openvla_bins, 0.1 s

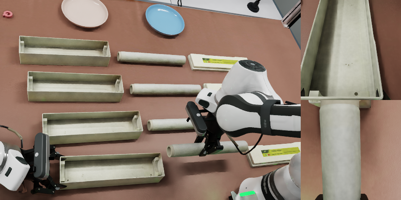R 168 162 940, -27 71 65, -26 -70 66, 42. L -260 218 840, 51 35 78, 15 86 -48, 81. Camera 892, 32 -51 -80

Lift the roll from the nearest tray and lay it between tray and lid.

127 131 132 128 128 128 7 128 128 128 128 128 128 115
